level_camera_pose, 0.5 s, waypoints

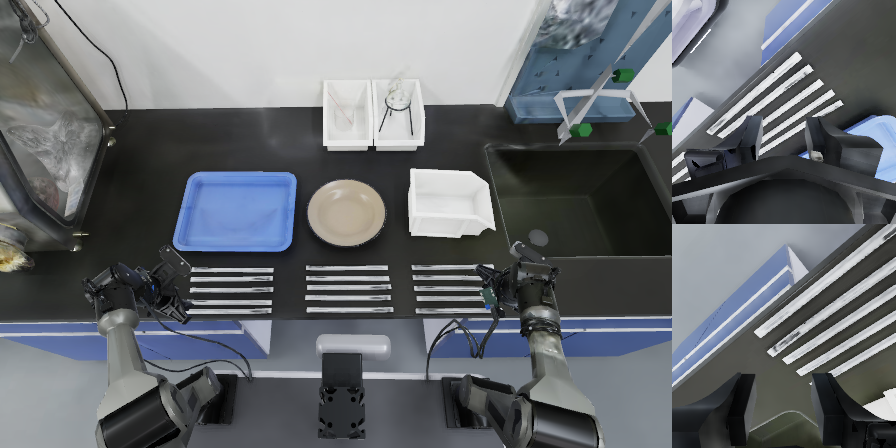R 368 847 290, 16 97 20, -76 -1 65, 40. L -367 833 281, 12 97 23, -75 -6 66, 38. Camera 970, -1 87 49, 100 1 0
R592712322516597520424499565040 L408708320512597523425494566038

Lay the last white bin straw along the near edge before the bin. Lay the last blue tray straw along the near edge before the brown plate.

R594710320515597521419500558040 L405710319515596521419500558040
